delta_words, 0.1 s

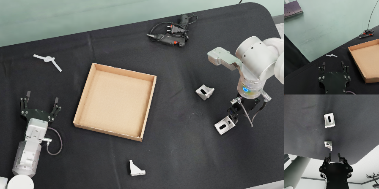R 269 891 307, 9 98 -15, 86 0 51, 29. L -281 898 354, 7 13 99, 93 34 -11, 70. Camera 976, 0 92 38, 100 0 0

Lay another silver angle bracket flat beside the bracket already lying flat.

R left 8 up 4 away 4 tipaway 0 open 1
